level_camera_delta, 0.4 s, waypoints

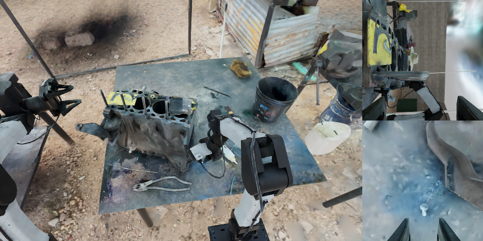R 99 743 399, -31 95 -7, -51 -10 86, 26. L -394 476 513, 92 0 40, 0 -100 1, 65. Camera 799, 0 77 64, 100 0 0

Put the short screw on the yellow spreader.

R497525507500500500501 L501500500500500500501
